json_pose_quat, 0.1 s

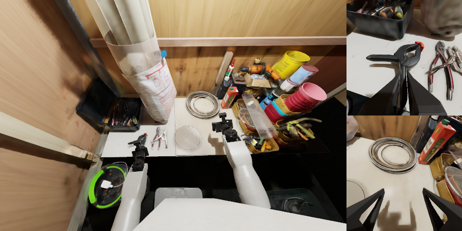R 587 -291 159, 81 -8 -58, 6 -97 22, 89. L 437 302 53, 78 23 -59, 28 -96 0, 16. Base. Head 0 56. Camera 160 59 872, 56 0 -83, 0 -100 0
{"right": {"position": [0.587, -0.291, 0.159], "rotation": [0.085, 0.885, 0.077, 0.451], "gripper": 0.089}, "left": {"position": [0.437, 0.302, 0.053], "rotation": [0.064, -0.882, -0.125, -0.449], "gripper": 0.016}, "base": [0.000, 0.000, 0.000], "head": [0.000, 0.973]}

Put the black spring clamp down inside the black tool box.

{"right": {"position": [0.580, -0.306, 0.158], "rotation": [0.104, 0.878, 0.094, 0.457], "gripper": 0.083}, "left": {"position": [0.441, 0.305, 0.069], "rotation": [0.064, -0.881, -0.126, -0.452], "gripper": 0.000}, "head": [0.000, 0.972]}
